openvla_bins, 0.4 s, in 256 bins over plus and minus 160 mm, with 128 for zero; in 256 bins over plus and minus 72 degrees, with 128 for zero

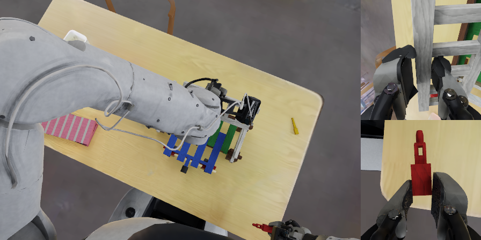R 290 349 800, -57 2 82, 29 -93 23, 20. L 101 -71 743, 29 -25 92, -28 90 33, 16. Camera 920, 0 -24 -97

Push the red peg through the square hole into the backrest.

128 128 128 128 128 128 0 125 133 157 129 129 127 0
